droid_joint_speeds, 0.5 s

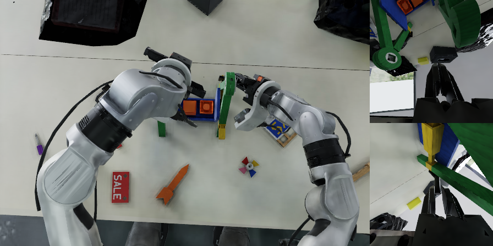R joints -80 -43 63 46 -58 -41 3, 439 -69 101, 57 57 -59, -11 76 64, 11. L joints -122 39 -91 36 46 -59 -36, 409 52 223, 64 -9 -76, 31 94 15, 0. Camera 145 19 834, 24 2 -97, 10 -100 0

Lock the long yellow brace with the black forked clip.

[-0.03, -0.08, -0.05, -0.10, 0.10, -0.06, 0.15, 1.00, 0.00, 0.00, 0.00, 0.00, 0.00, 0.00, 0.00, 1.00]
